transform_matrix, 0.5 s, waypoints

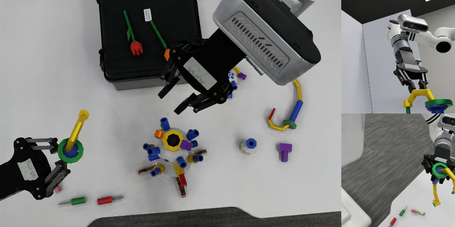R 330 12 448, -30 56 -77, 70 68 22, 25. L 273 164 395, 32 -92 24, -92 -36 -13, 14. Camera 160 27 977, 27 -1 -96, -5 -100 0
right matrix: -0.648 0.700 -0.300 0.330 0.471 0.678 0.564 0.012 0.598 0.225 -0.769 0.448; gripper: 0.025
left matrix: -0.204 -0.925 0.321 0.273 0.182 -0.358 -0.916 0.164 0.962 -0.128 0.241 0.395; gripper: 0.014

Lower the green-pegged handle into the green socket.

right matrix: -0.648 0.700 -0.300 0.330 0.470 0.677 0.566 0.012 0.600 0.225 -0.768 0.447
left matrix: 0.077 -0.993 0.092 0.266 0.092 -0.084 -0.992 0.117 0.993 0.085 0.085 0.376; gripper: 0.000
